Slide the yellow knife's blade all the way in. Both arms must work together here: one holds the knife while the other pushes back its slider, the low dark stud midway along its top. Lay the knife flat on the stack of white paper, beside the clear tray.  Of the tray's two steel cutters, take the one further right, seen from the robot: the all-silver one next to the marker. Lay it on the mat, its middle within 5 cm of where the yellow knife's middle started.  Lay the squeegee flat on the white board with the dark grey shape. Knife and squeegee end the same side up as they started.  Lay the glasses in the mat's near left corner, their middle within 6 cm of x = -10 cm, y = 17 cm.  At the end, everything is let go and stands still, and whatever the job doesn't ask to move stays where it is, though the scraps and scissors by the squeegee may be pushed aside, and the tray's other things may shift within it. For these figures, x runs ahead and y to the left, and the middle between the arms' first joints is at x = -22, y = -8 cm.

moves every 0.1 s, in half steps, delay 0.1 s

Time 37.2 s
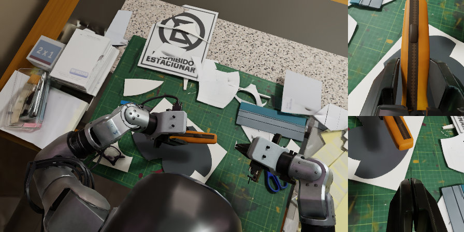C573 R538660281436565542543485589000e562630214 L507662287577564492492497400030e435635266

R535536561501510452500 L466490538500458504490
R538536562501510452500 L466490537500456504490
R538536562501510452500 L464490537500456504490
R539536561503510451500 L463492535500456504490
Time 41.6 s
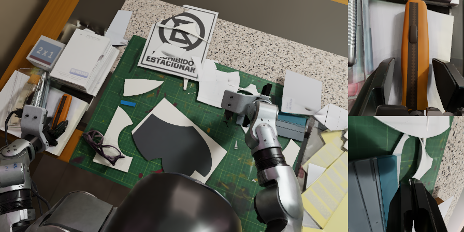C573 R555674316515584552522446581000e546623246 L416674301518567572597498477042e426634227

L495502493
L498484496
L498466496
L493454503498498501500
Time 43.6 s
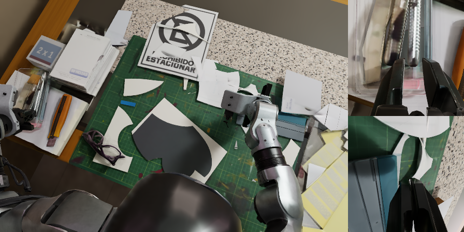C573 R555674316515584552522446581000e546623246 L399669305505583555600498494019e418623243

L498498505
L501496506
L501496506
L500496504
L500498504
L499498503
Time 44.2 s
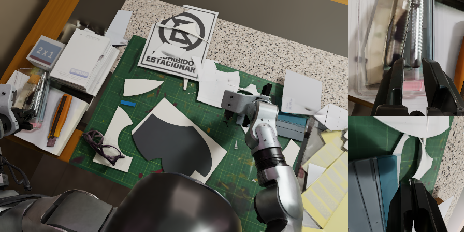C573 R555674316515584552522446581000e546623246 L398669306505583556600499494019e418623243

hold
hold
hold
R500506500
R501510502
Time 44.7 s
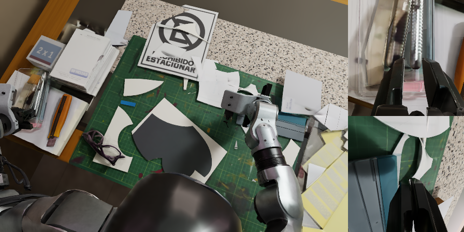C573 R555674316515584552522446581000e546623247 L398669306505583556600499494019e418623243

R503514501
R503514503
R503514503
R503514503
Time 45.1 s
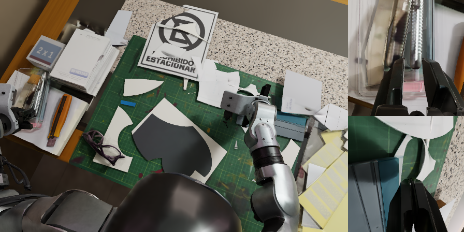C573 R555676316515584552522446581000e544623247 L398669306505583556600499494019e418623243

R503516501
R503516501499502503500
R504514500
R504514500
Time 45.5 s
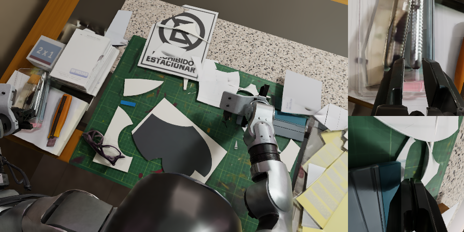C573 R555678317515584552522446581000e541622249 L398669306505583556600499494019e418623243

R506516499
R505514496503502501500
R508512494
R503506497
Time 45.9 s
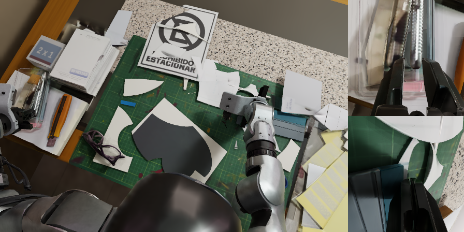C573 R555680317515584553522445581000e537621252 L398669306505583556600499494019e418623243

R501504497e493498503
R501504497e493496503
R504504494e491496504
R505504496
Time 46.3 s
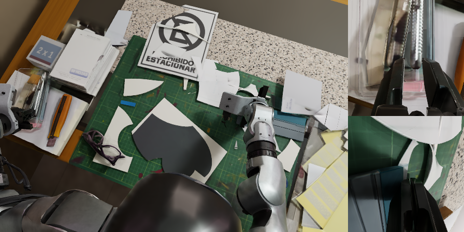C573 R555680318514583554523445580000e538621251 L398669306505583556600499494019e418623243

R500504496e489496505
R500506496e487496506
R500504496e487496506
R500500500
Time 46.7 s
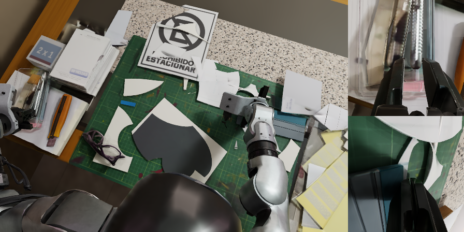C573 R555680318515583554523444580000e538621251 L398669306505583556600499494019e418623243

R500500500
hold
hold
hold
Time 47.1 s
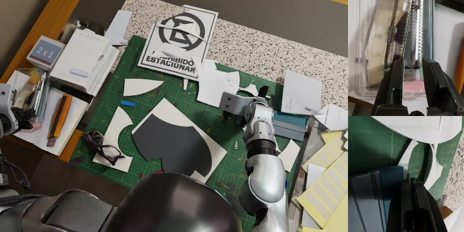C573 R555680318515583553523445580000e538621251 L398669306505583556600499494019e418623243

R503502492
R505502487
R489504481491490499500
R480504478482482499500
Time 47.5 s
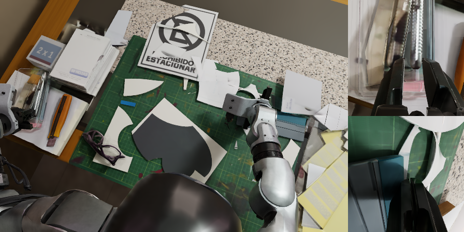C573 R557680316515584553522445581000e542620250 L398669306505583556600499494019e418623243

R484506472475480498500
R485506470472478497500
R487506469472478497500
R488506468472478497500
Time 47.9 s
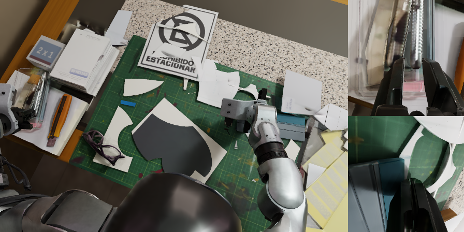C573 R554680312511590543512456589000e545619249 L398669306505583556600499494019e418623243

R488506468471478497500
R490506467471478497500
R494506472480486498500
R496504476489494500500
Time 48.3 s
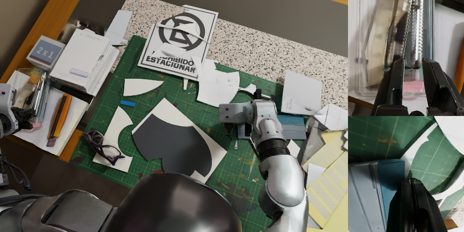C573 R552680308508595530500470595000e545617250 L398669306505583556600499494019e418623243

R497504482
R497504488
R499492494
R502480495
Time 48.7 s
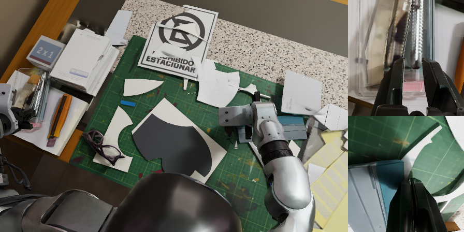C573 R551680306507596528497473596000e547616249 L398669306505583556600499494019e418623243

R505474496497502497500
R506470498497502497500
R512476488490500491540
R521482478483500490540
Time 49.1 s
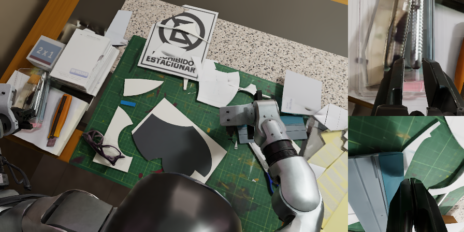C573 R553677304509596525497476597006e549614249 L398669306505583556600499494019e418623243

R524490475478500485540
R527492476480500485540
R527494477483502486537
R518496486490502491522
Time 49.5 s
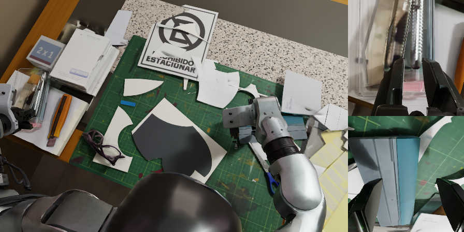C573 R556675300517598513494488599067e549612250 L398669306505583556600499494019e418623243

R517496488491502493507
R514494492491500495500
R516494491492500492500
R516494491492500492500
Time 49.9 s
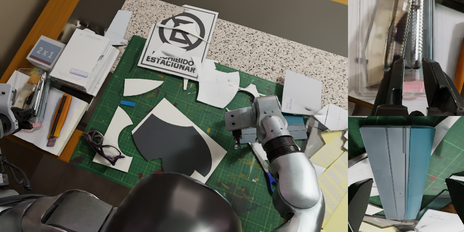C573 R558675297521598507494495600081e549612250 L398669306505583556600499494019e418623243

R515494489492500492500
R516494491492500492500
R511494495496500495500
R508494499
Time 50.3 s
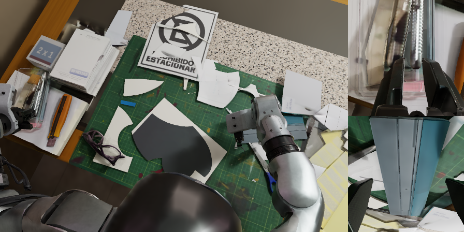C573 R560675295525597502493500600081e548612250 L398669306505583556600499494019e418623243

R505496502
R505496502
R505496502
R505496502
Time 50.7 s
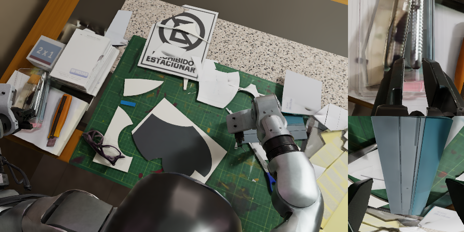C573 R560675295525597501493501600081e548612250 L398669306505583556600499494019e418623243

R503496503
R503498501
hold
hold
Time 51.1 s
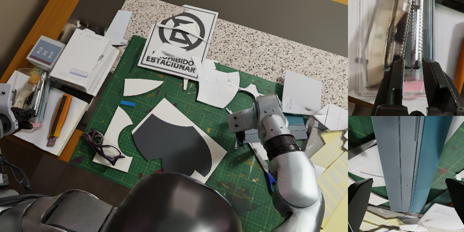C573 R561674295526597501493500600081e548612251 L398669306505583556600499494019e418623243

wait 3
R500504500
R502508499500498500500
R502514499
R501520497498496501500
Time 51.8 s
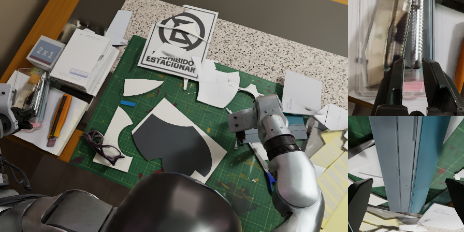C573 R561675296526597502493499600081e548612251 L398669306505583556600499494019e418623243

R502524495
R504526494
R502524495
R503522497
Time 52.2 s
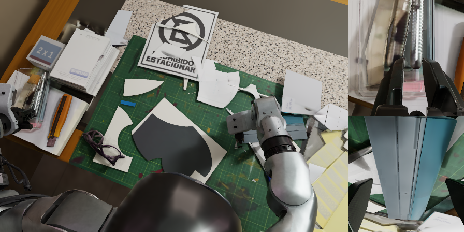C573 R560679296525597503492500600081e546614251 L398669306505583556600499494019e418623243

R505516496
R507512495
R507508495497498497460
R502508495497498499460
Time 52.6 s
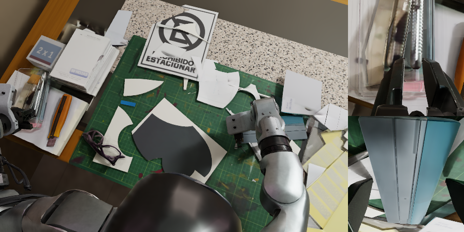C573 R561680296525597503492499600076e544616251 L398669306505583556600499494019e418623243

R502508495497498499460
R499508494497498499460
R499508494497498499460
R493488490
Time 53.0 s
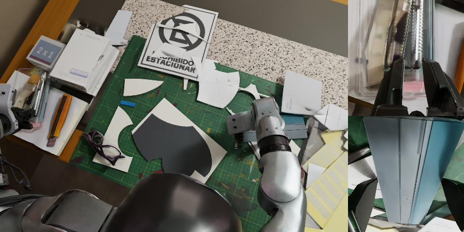C573 R561680296525597503492500600071e544615251 L398669306505583556600499494019e418623243

R489470485
R480454485
R471446493
R477462497
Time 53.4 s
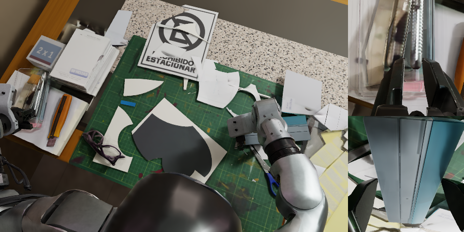C573 R561675293527596501491501600071e550612249 L398669306505583556600499494019e418623243

R484480503
R489490505
R496490506
R497490508
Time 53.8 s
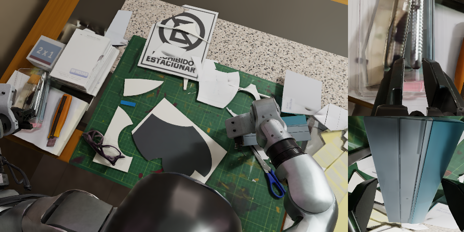C573 R559673292527596501490502599071e552609249 L398669306505583556600499494019e418623243

R497490508
R498494505
R499496503
hold
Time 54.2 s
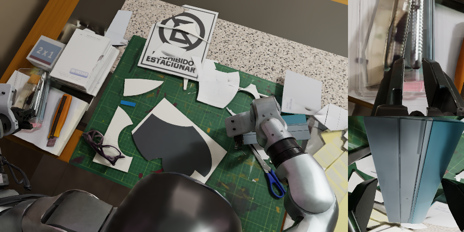C573 R559672293526597502490501600071e552609249 L398669306505583556600499494019e418623243

hold
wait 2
R485500496500484500490
R470500491500466500490
R459502489500454500490
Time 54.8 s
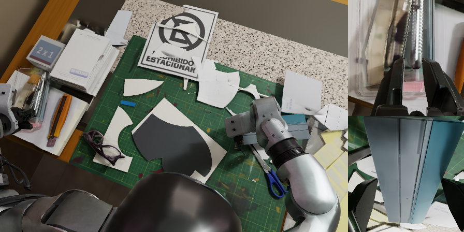C573 R557671293525597503486501599071e553609248 L398669306505583556600499494019e418623243

R457502490502450499490
R456502488500448500490
R456502488500448500490
R455504487499448498490
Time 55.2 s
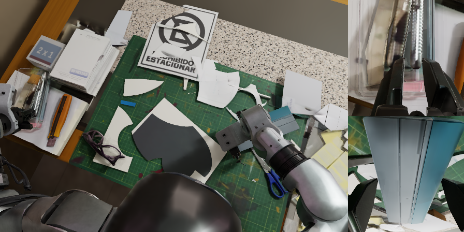C573 R550671291523597510459500591071e556606246 L398669306505583556600499494019e418623243

R455504487500450500490
R457504486500450500490
R457504486500450500490
R455504487500450500490
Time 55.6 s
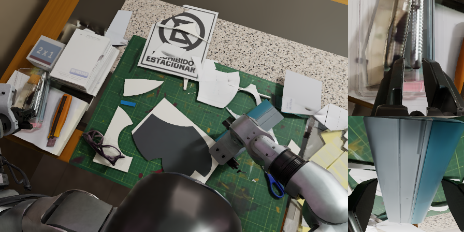C573 R543671289519597516435500576071e557605245 L398669306505583556600499494019e418623243

R455504487500450500490
R457504486500450500490
R456504484500448500490
R456504484498450501490
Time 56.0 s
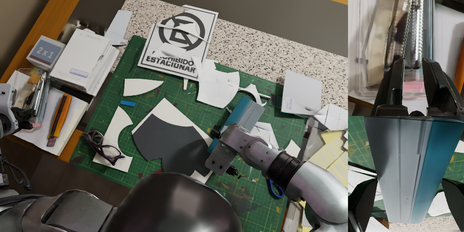C573 R535671287513597522415500553071e557603246 L398669306505583556600499494019e418623243

R455504482498450501490e498504501
R455506482498450501490e497506503
R452504484500450500490
R452502484498450501490
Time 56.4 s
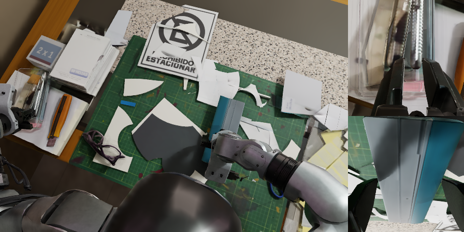C573 R528671285507597525404500526071e556603246 L398669306505583556600499494019e418623243

R454502483498450501490
R457506481498450501490
R455506480498448501490
R455506480498450501490
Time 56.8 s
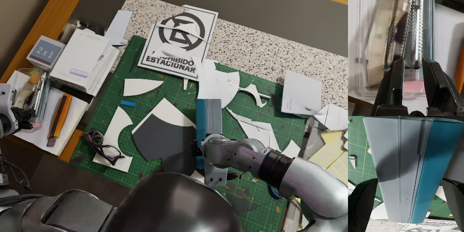C573 R520670283499597526400500497071e554601248 L398669306505583556600499494019e418623243

R456506480498450501490
R460508478498452501490
R461508480497454499490
R466512482496460500490
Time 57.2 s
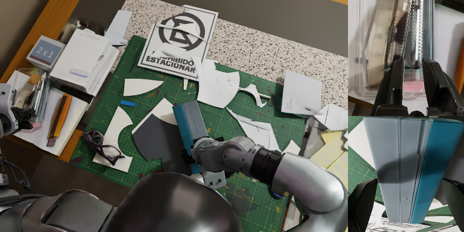C573 R512670280491596525405499468071e551600250 L398669306505583556600499494019e418623243

R471516484496466500490
R480522489497474499490e489520505
R483526490498478501490e491522504
R486528493499486503490
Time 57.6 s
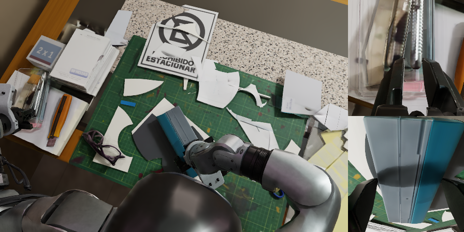C573 R507673278487597522414499450071e548601252 L398669306505583556600499494019e418623243

R489530494501490502490
R494532492
R498528494
R498520494
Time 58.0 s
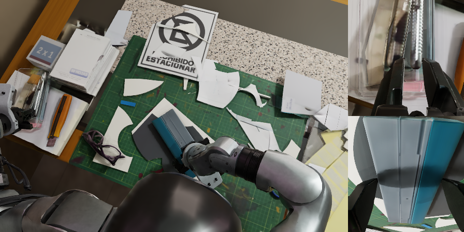C573 R506677278485596522417500445071e547604253 L398669306505583556600499494019e418623243

R497516493
R495512493496500502514
R497510493496500502512
R496508491496500502510
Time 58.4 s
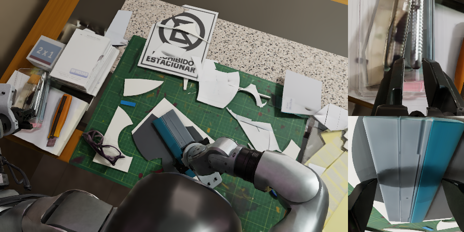C573 R506678278485596522416500445076e546606253 L398669306505583556600499494019e418623243

R498508490
R498508490
R498508490
R497506493
